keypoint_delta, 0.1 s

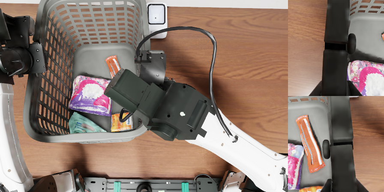R 22 553 236, -5 74 67, 100 3 4, 17. L -269 561 310, 0 84 55, 100 -4 7, 19. Camera 898, 2 94 34, 100 -2 0

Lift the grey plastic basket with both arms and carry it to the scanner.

R537494487522493508488490508 L538482486471490514510487517
